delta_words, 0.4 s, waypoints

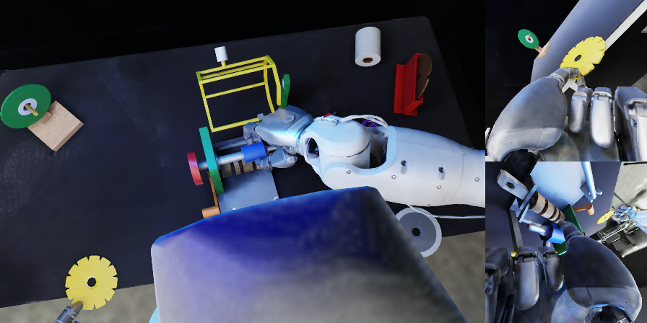R 29 691 204, -32 94 -11, 33 0 -94, 31, tips -48 -74 201, -46 -117 202, -26 -75 100, -5 -78 94, 13 -85 83. L -365 813 -111, 37 11 92, 3 99 -13, 2, tips -37 90 189, -38 99 190, -25 76 99, -4 78 94, 15 84 84. Camera 814, 0 97 26, 100 0 0

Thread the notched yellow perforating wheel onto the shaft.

R left 49 near 13 tipaway 0 close 31 L right 0 tipaway 0 close 2t500500500i500500500
